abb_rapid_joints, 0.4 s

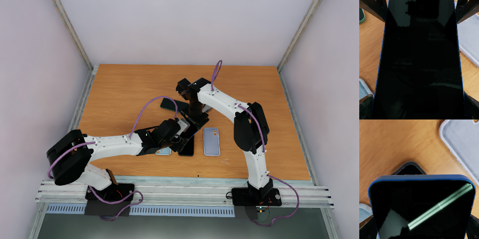R joints 39 119 104 -75 -2 83, 300 -42 100, -2 1 -100, -67 -74 1, 71. L joints -56 81 41 -7 -11 -11, 231 18 101, 53 -46 -71, -65 -76 0, 71. Camera -197 4 928, 53 2 -85, 3 -100 0
T_ROB_R: MoveAbsJ [39.4,119.4,103.7,-74.6,-1.6,82.7], vmax, fine, tool0;
T_ROB_R: g_MoveTo 71.3;
T_ROB_L: MoveAbsJ [-56.4,80.7,40.9,-6.7,-10.7,-11.2], vmax, fine, tool0;
T_ROB_L: g_MoveTo 71.3;

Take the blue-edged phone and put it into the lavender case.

T_ROB_R: g_MoveTo 60.9;
T_ROB_L: MoveAbsJ [-56.4,80.7,40.9,-6.8,-10.7,-11.2], vmax, fine, tool0;
T_ROB_L: g_MoveTo 92.4;
